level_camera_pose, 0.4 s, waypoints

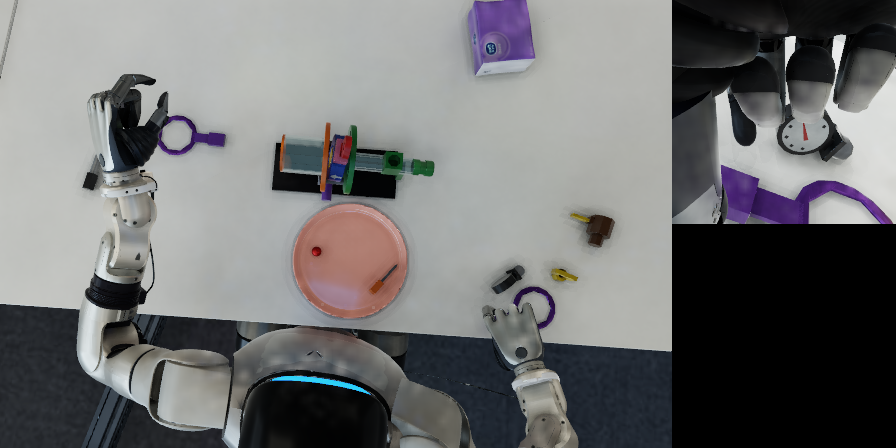R 267 870 -61, 20 98 8, 34 1 -94, 37, tips -14 -72 126, -14 -122 125, -1 -82 78, 13 -84 74, 29 -88 66. L -219 618 244, 77 -7 64, -54 -61 59, 15, tips 22 76 131, 19 104 129, 20 80 83, 32 82 74, 44 86 63. Camera 899, 0 99 12, 100 0 0
R567718235520598508534501406037t500500500i500500500m500500500r500500500l500500500 L445655311577493564446439559015t500500500i500500500m500500500r500500500l500500500

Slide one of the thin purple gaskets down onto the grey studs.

R567719235521598508534501406035 L434658303571497570441443557019t500501500
